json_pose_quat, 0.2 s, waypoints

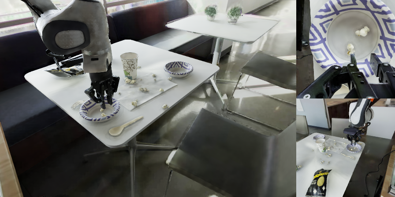R 448 7 56, 1 1 -100, 98 20 1, 30. Camera 218 -531 473, 51 64 -58, 78 -63 -2
{"arm": {"position": [0.448, 0.007, 0.056], "rotation": [0.000, -0.633, -0.774, -0.007], "gripper": 0.030}}

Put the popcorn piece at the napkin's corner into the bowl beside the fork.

{"arm": {"position": [0.472, 0.005, 0.069], "rotation": [-0.001, -0.501, -0.866, 0.002], "gripper": 0.036}}
